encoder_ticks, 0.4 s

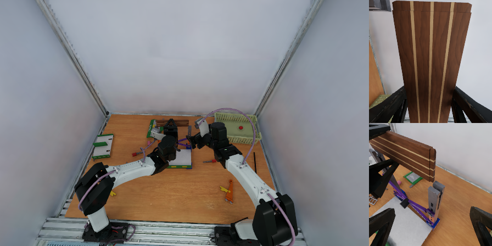R joints 20 84 65 -8 -18 -10, 412 -101 253, 69 58 -44, 64 -77 0, 91. L joints -47 107 70 36 -49 -90, 446 16 279, 100 3 0, 0 0 100, 49. Camera -51 -64 895, 63 2 -77, 3 -100 0
2278,3009,2786,1962,1847,1936,91,1515,3260,2844,2462,1493,1021,49

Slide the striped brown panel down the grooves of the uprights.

2278,3009,2786,1962,1847,1936,92,1516,3259,2846,2447,1499,1010,6
